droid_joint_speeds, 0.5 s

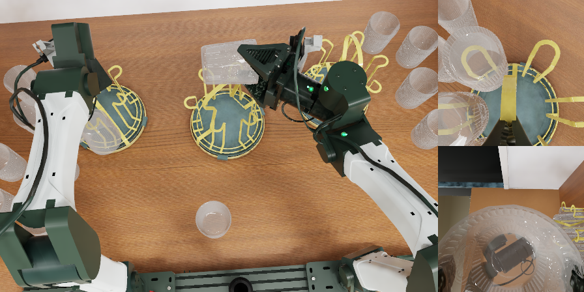R joints 16 81 50 30 -39 90, 373 -24 335, 57 82 0, 0 0 -100, 78. L joints 2 98 85 -45 -19 -27, 428 318 212, 50 35 -80, 57 -82 -1, 5. Camera 15 32 903, 34 0 -94, -6 -100 -2

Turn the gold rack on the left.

[0.00, 0.00, 0.00, 0.00, 0.00, 0.00, 0.61, 0.21, -0.04, -0.05, 0.07, 0.53, 0.76, 1.00]
